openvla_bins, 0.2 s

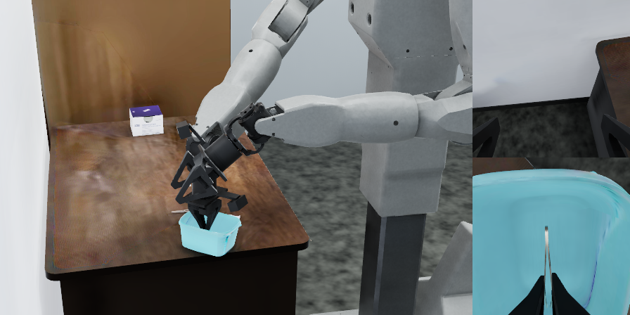R -73 166 1709, 1 92 40, -51 35 -79, 7. L -114 66 1450, -76 65 4, -16 -26 95, 89. Base. Camera 883, 0 -92 -40

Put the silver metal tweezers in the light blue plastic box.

128 132 130 128 128 128 7 128 128 128 128 128 128 252 128 128 128
